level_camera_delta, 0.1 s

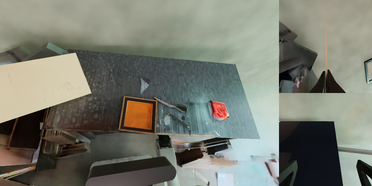R 236 961 297, -10 38 92, 99 -1 11, 89. L -568 583 118, -1 -23 97, 36 -91 -21, 3. Camera 726, 11 90 43, 99 -12 0

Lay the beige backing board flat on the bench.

L524515514500505494497
